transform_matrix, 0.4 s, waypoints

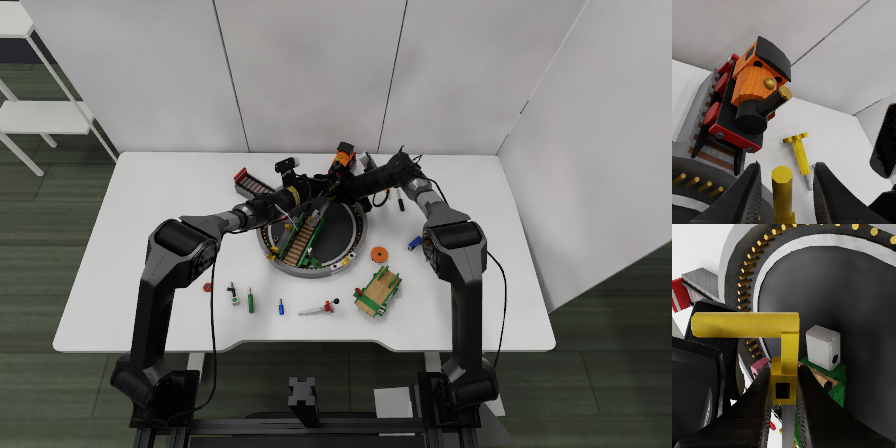R 473 -46 97, 12 73 -68, -41 -58 -70, 13. L 514 -31 116, 68 -65 -33, -27 -65 71, 28. Camera -106 -36 939, 51 -2 -86, 1 -100 3
right matrix: 0.904 -0.409 0.122 0.473 -0.362 -0.584 0.726 -0.046 -0.226 -0.701 -0.677 0.097; gripper: 0.013
left matrix: 0.681 -0.269 0.681 0.514 0.397 -0.646 -0.652 -0.031 0.615 0.714 -0.333 0.116; gripper: 0.028

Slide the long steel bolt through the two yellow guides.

right gripper: 0.000
left matrix: 0.684 -0.269 0.678 0.518 0.394 -0.647 -0.653 -0.035 0.614 0.714 -0.337 0.111; gripper: 0.027
